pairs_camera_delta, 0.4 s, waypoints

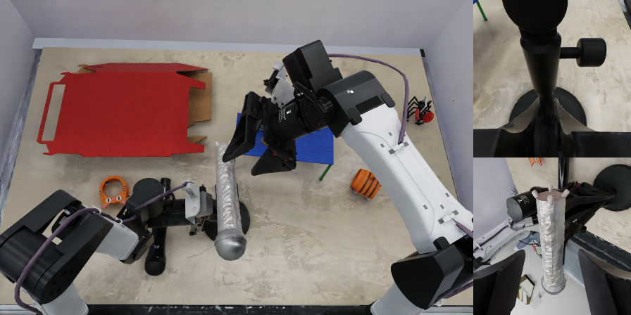R 12 5 661, -71 29 64, 70 37 61, 70. L -20 128 826, 98 -3 21, 11 90 -41, 13. Camera 862, 3 -41 -91

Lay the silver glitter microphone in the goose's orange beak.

R: position x=-38 y=+25 z=+28 rotation rx=+0.6 ry=+0.5 rz=-0.3 | L: position x=+0 y=+0 z=+0 grip=-13
